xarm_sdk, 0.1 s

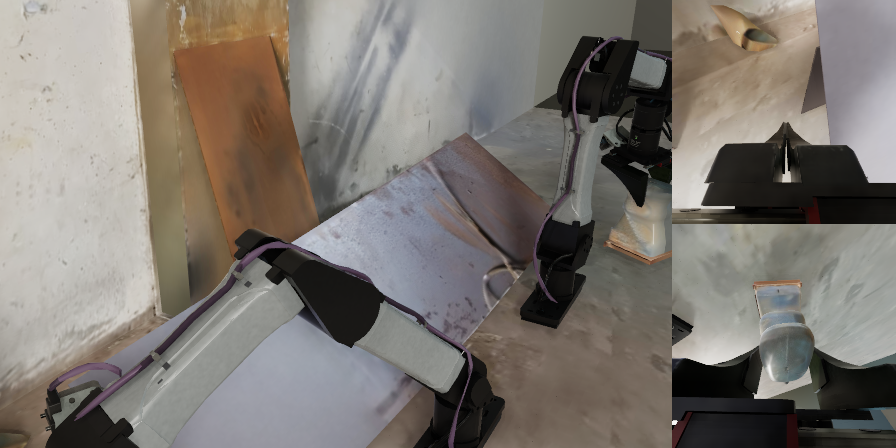R -94 -538 133, 5 -18 -98, -46 -88 14, 65. L 270 598 65, 84 -35 -41, -38 -92 0, 0. Camera -260 922 631, 50 -78 -39, -84 -54 -1
right.set_servo_cartesian([-93.9, -538.3, 132.9, 171.9, -7.1, -26.5])
right.set_gripper_position(637)
left.set_servo_cartesian([270.0, 597.7, 64.8, 179.8, -66.1, -22.3])
left.set_gripper_position(0)

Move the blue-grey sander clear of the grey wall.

right.set_servo_cartesian([-88.7, -520.5, 96.7, 179.9, -7.0, -28.7])
right.set_gripper_position(238)
left.set_servo_cartesian([269.4, 596.0, 64.3, 178.1, -66.2, -20.7])
